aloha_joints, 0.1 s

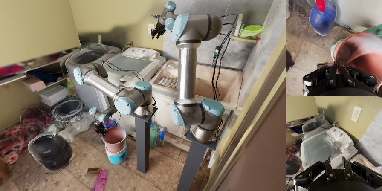R joints 124 -68 68 -126 -75 162, 534 397 1191, 32 52 -79, 84 -54 -2, 46. L joints 174 -9 111 -183 -92 -120, -84 617 361, 2 -16 -99, 42 -90 16, 6. Camera -656 -177 1442, 71 42 -56, 51 -86 0
[3.042, -0.161, 1.937, -3.185, -1.604, -2.097, 0.07, 2.171, -1.185, 1.194, -2.194, -1.317, 2.828, 0.53]

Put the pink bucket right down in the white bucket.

[3.041, -0.100, 1.885, -3.193, -1.605, -2.098, 0.00, 2.171, -1.185, 1.194, -2.194, -1.317, 2.828, 0.53]
